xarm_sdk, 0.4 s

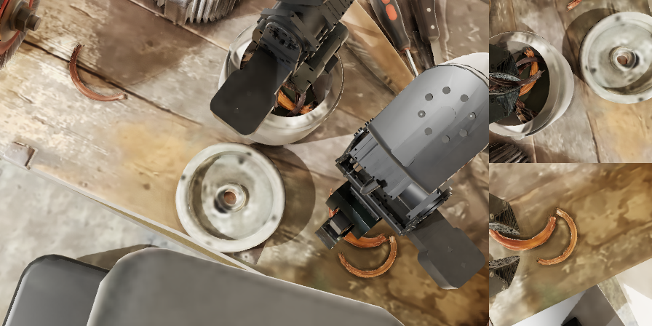R 278 -181 27, -9 -14 -99, -83 56 0, 29. L 416 -37 103, 8 -9 -99, 33 94 -6, 8. Camera 121 56 840, 23 -11 -97, 29 -94 17
right.set_servo_cartesian([278.1, -180.5, 26.8, -179.8, -9.7, -124.0])
right.set_gripper_position(257)
left.set_servo_cartesian([416.0, -36.5, 103.1, -176.6, 5.9, 161.0])
left.set_gripper_position(71)

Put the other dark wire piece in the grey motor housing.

right.set_servo_cartesian([275.0, -182.2, 15.9, -179.9, -9.8, -124.1])
right.set_gripper_position(0)
left.set_servo_cartesian([413.1, -37.2, 85.6, -176.5, 5.5, 161.2])
left.set_gripper_position(188)
